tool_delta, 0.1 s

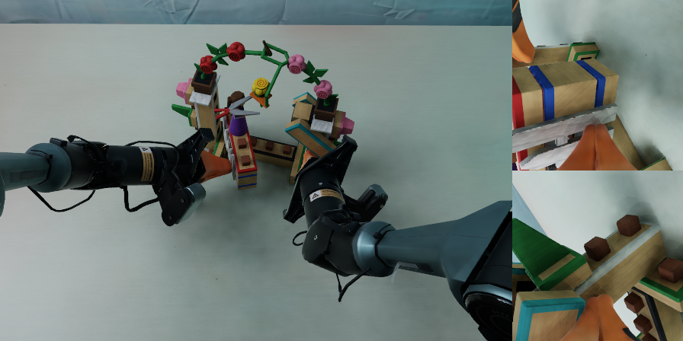R 109 625 366, 0 50 86, -51 74 -43, 0. L -40 633 353, 81 51 29, -48 86 -19, 0. Camera 706, 2 88 48, 100 -2 0

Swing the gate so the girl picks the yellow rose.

R501499498500500500500 L504486508502499501500
